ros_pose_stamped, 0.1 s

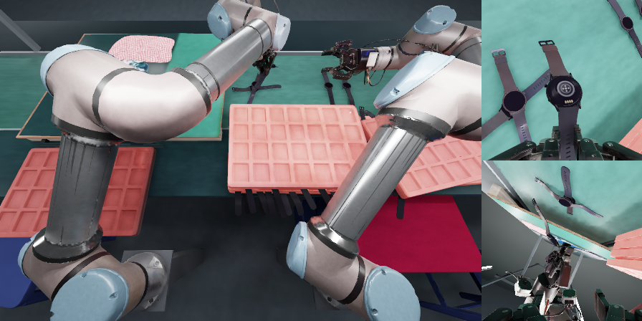R 734 -326 195, 5 100 -9, -91 1 -41, 59. L 758 -106 130, -7 -33 -94, -56 -77 31, 17. Camera 120 0 649, 40 0 -91, -1 -100 0
right_pose: {position: {x: 0.7340, y: -0.3262, z: 0.1955}, orientation: {x: -0.609, y: 0.415, z: 0.354, w: 0.576}}
right_gripper: {position: 0.0592}
left_pose: {position: {x: 0.7579, y: -0.1065, z: 0.1303}, orientation: {x: 0.940, y: -0.293, z: 0.014, w: 0.172}}
left_gripper: {position: 0.0173}

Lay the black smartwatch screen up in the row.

right_pose: {position: {x: 0.7340, y: -0.3262, z: 0.1958}, orientation: {x: -0.609, y: 0.415, z: 0.355, w: 0.576}}
right_gripper: {position: 0.0594}
left_pose: {position: {x: 0.7546, y: -0.1204, z: 0.1383}, orientation: {x: 0.951, y: -0.215, z: -0.003, w: 0.221}}
left_gripper: {position: 0.0000}
